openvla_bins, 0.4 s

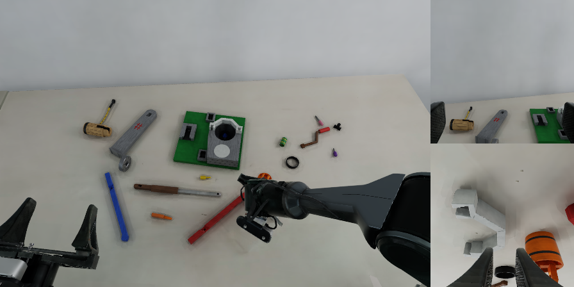R 146 129 723, 29 14 95, -82 -47 32, 21. L -253 109 466, 10 -85 52, 99 10 -3, 100. Camera 714, 0 -56 -83

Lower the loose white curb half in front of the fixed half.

132 133 137 127 127 128 52 128 128 128 128 128 128 255
